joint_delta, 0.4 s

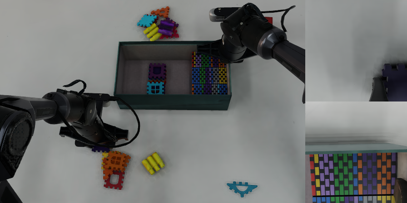R joints 30 130 -101 -13 54 38, 448 -91 77, 24 -1 -97, -1 -100 0, 2. L joints -16 108 -39 -1 26 -13, 238 237 13, -3 0 -100, -4 -100 0, 47. Camera -12 24 856, 40 9 -91, 3 -100 -8

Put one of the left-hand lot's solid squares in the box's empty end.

R500500500500500500498 L484422459502620481488
